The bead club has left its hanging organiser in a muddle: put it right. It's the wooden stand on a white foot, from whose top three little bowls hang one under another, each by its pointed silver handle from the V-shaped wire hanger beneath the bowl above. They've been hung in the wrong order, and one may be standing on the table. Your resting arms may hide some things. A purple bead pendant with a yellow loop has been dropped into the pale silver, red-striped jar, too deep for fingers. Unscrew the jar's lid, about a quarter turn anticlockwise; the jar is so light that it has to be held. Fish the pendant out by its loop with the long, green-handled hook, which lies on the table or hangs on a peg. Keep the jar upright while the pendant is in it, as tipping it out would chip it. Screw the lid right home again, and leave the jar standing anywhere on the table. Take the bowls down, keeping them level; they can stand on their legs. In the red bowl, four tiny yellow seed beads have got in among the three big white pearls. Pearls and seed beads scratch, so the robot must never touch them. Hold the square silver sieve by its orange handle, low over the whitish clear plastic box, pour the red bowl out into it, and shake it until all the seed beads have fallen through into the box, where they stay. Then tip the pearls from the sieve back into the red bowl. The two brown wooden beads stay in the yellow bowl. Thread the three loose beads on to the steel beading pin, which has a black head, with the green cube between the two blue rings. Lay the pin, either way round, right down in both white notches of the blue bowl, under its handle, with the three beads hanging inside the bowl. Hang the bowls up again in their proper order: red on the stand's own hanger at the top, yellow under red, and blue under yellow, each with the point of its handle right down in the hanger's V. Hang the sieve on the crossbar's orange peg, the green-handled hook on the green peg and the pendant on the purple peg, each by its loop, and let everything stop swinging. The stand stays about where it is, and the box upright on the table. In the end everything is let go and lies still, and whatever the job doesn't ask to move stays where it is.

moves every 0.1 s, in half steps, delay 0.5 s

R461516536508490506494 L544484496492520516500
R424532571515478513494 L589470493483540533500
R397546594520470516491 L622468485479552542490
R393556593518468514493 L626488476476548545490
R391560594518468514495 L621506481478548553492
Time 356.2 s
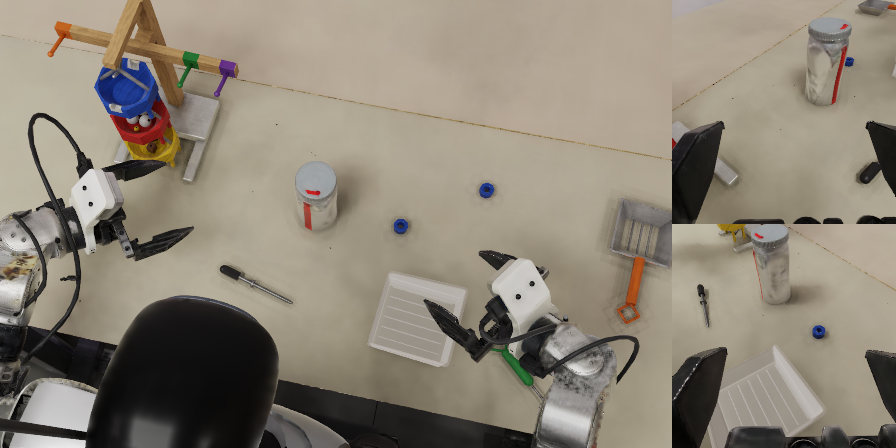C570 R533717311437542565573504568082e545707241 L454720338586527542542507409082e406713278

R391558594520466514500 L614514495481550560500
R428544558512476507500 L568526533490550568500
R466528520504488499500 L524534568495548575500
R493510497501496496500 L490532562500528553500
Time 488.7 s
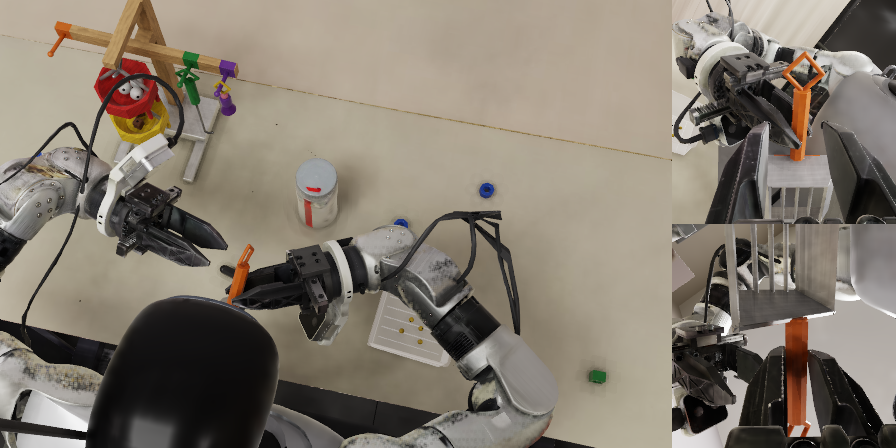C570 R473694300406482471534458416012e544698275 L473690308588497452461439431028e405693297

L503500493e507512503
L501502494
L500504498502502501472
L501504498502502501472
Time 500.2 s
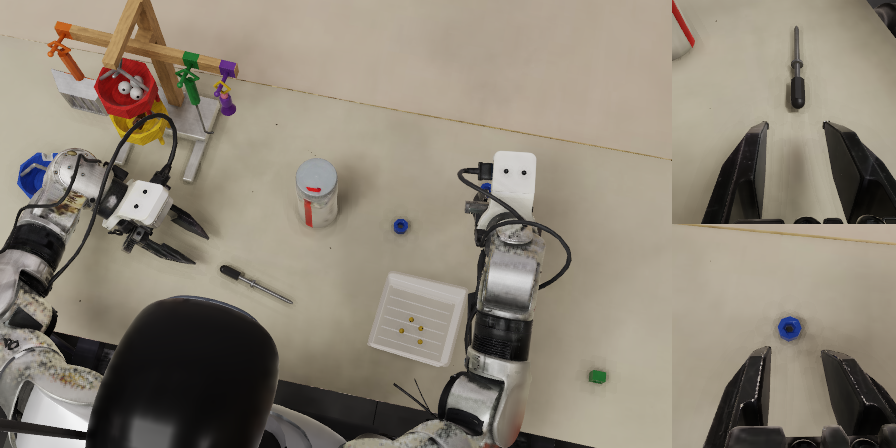C570 R551738343506573568600499492029e538709273 L458741326577553464458501409030e415707299

hold
hold
hold
R503506503500470500500 L520510491500502498500
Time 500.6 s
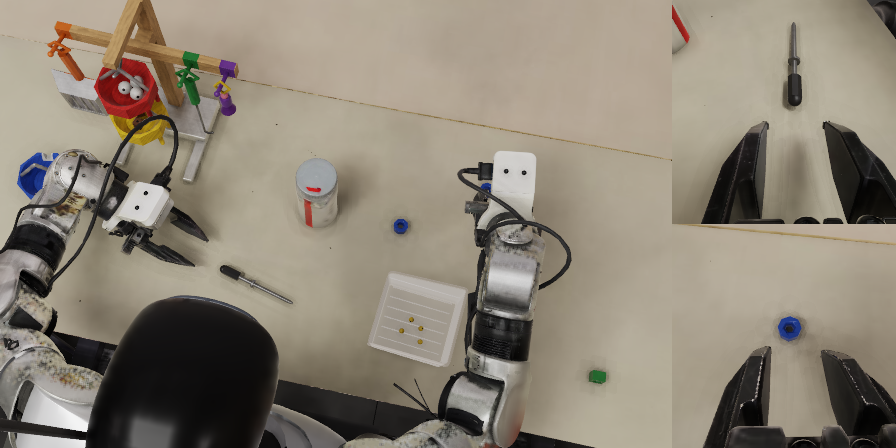C570 R551738343506573568600499492029e538709273 L458741327577553465458500409030e415707299

R506514507500440498500 L539522481500504498500
R506536523499444496500 L551530473
R488560538498458500500 L549532472500506502500
R488560536498480500500 L538526477e504502501
R499550523498494499500 L526522481e503498503
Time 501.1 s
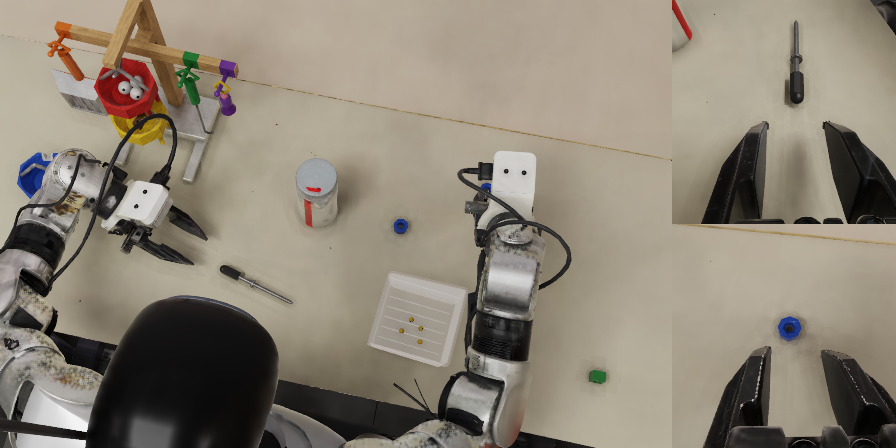C570 R550738344502573568600500496029e539708274 L458742326577553465459500409030e415707299

R502532508 L514512489
R502518501 L511502493
R501506498 L505502495
L503502495
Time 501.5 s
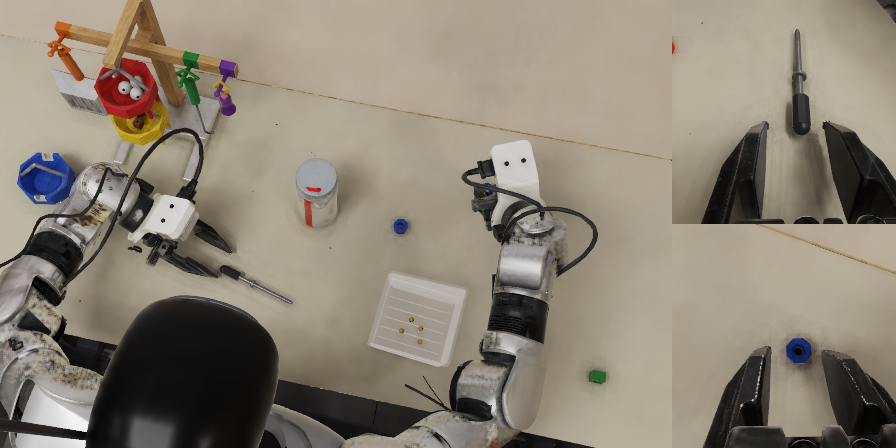C570 R550744350484572568597499524029e540703277 L466746323577553463457500410030e417709299

R496502501 L501502496
R498504499 L501502496
R500504498
hold
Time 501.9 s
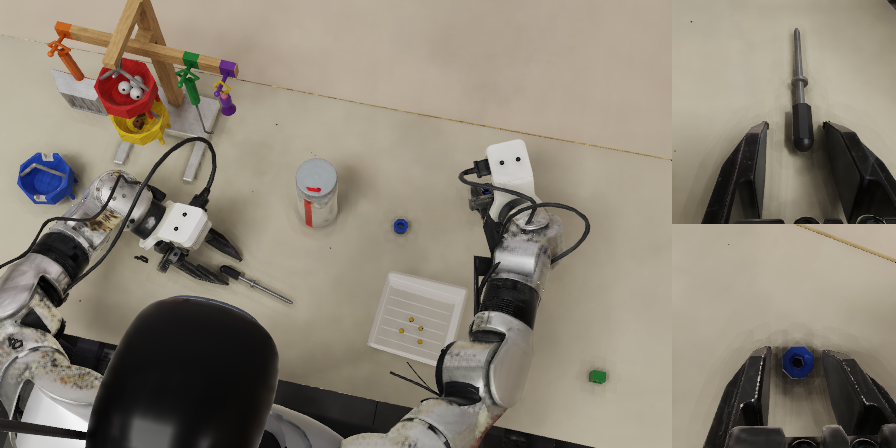C570 R550748351485573567597498523029e537702281 L468748322576553463456501410030e417709299

hold
hold
hold
R499500502500498500470 L500500500500500500470
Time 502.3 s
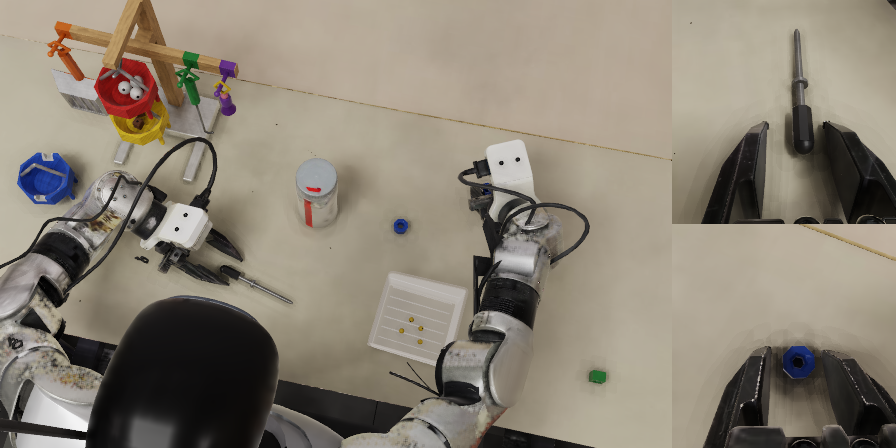C570 R550748351485573567597498523029e537702281 L468748322576553463456501410030e417709299

R499500502500498500470 L500500500500500500470
R500500500500500500483 L498500499500500500483
R501500498500500500483 L498500500500500500491
R500500500500500500483 L498500500500500500491
L498500500500500500491
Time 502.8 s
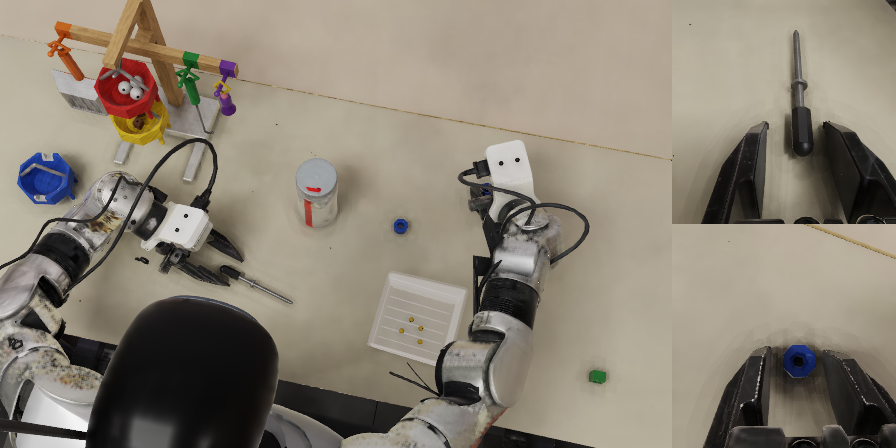C570 R550748351485573567597498524017e537702281 L468748322577553463456501410017e417709299

R503502497
hold
hold
hold
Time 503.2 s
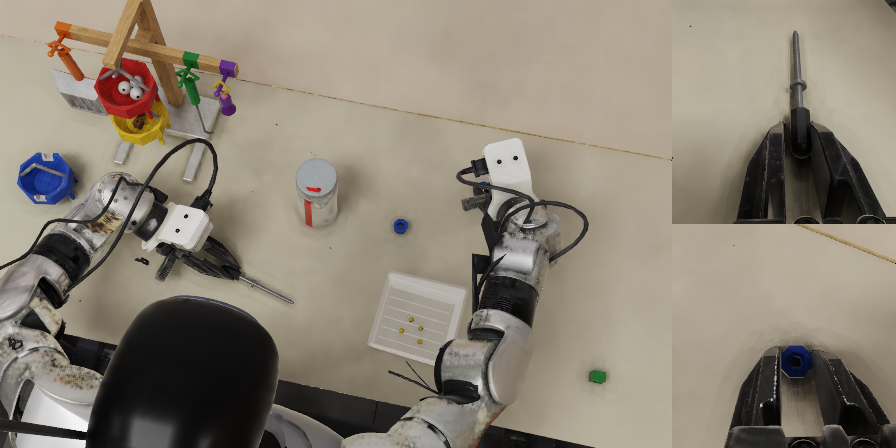C570 R549748351484573567597498525017e537702282 L468747321577552463456501410011e417709299

hold
R485470489503498512490 L511470504500492490491
R468440479503496522490 L524438505501486479491
R428414457511492547490 L557410505503472450491
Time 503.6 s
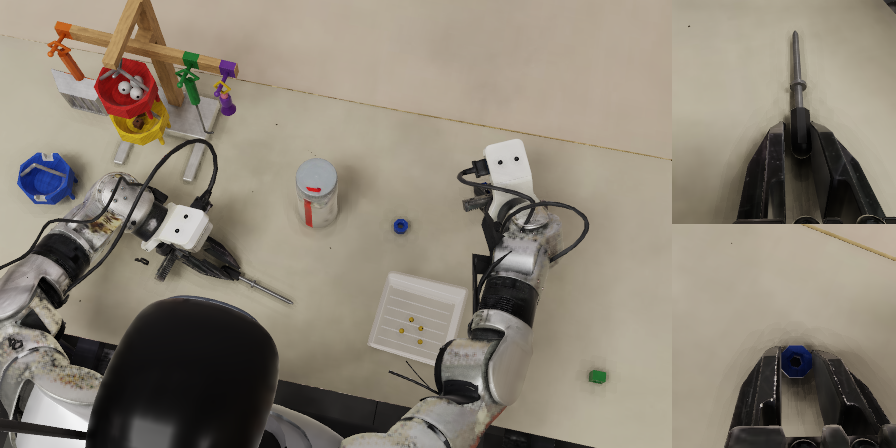C570 R550748351485573567597498524017e538702280 L468747321577552463456501410011e416709298

R390408444516486566490 L583400511508462428491
R375404433521484579490 L594398515509456416491
R373396434523484581490 L592390517512454413491
R379394432525486580490 L559418515510468440491
R382396429523486581490 L527450508507486470491
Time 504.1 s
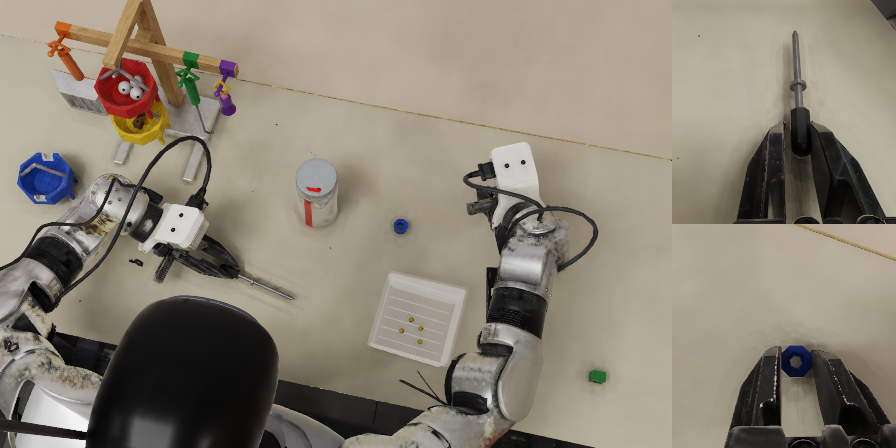C570 R547742347477570567597508525017e540704275 L471742321584545469463504407011e415710296

R388398426523488581490 L506476507506496490491
R391400423521488579490 L506482501504500493491
R430432447514490552490 L506482499504500493491
R469462472509494522490 L506484499503502493491
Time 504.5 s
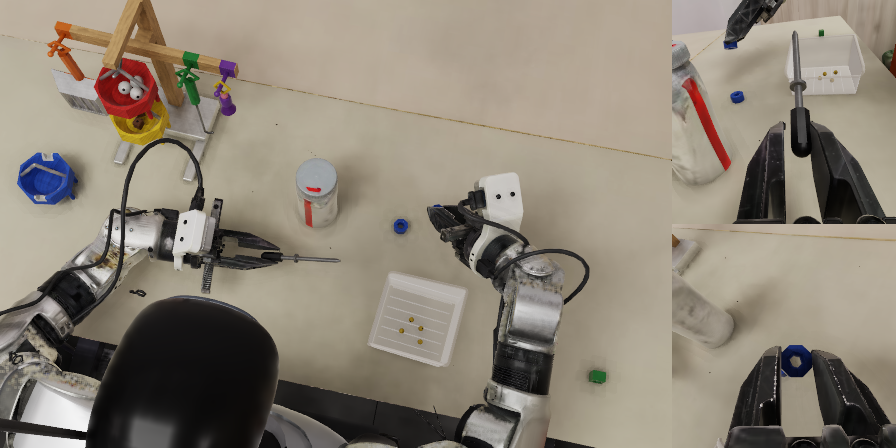C570 R525728334444545570581547535017e540712263 L485729322600504494493516401010e415715290

R494490491 L504488499
R494498493 L502492500
R495500495
R495500495499498504490
